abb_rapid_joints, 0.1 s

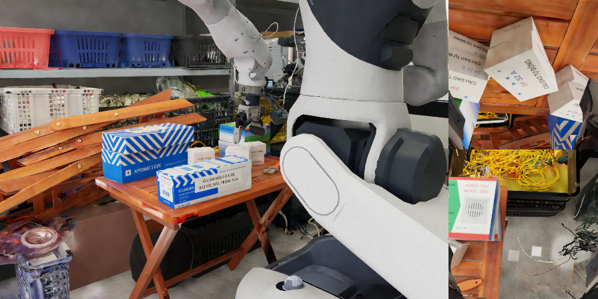R joints -99 -79 95 -126 -78 -4 65, 461 -256 268, 81 9 -57, 11 -99 1, 126. L joints 13 -87 31 -78 95 -53 -7, 363 7 98, 8 1 -100, -24 97 -1, 111. Camera -499 786 334, 76 -61 -22, -62 -78 0
T_ROB_R: MoveAbsJ [-98.9,-78.5,95.1,-126.1,-77.7,-3.7,64.6], vmax, fine, tool0;
T_ROB_R: g_MoveTo 126.2;
T_ROB_L: MoveAbsJ [13.3,-86.7,30.7,-78.3,94.6,-53.2,-7.0], vmax, fine, tool0;
T_ROB_L: g_MoveTo 110.7;

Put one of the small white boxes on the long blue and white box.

T_ROB_L: MoveAbsJ [8.3,-94.9,38.3,-72.0,101.3,-47.5,5.3], vmax, fine, tool0;
T_ROB_L: g_MoveTo 110.5;
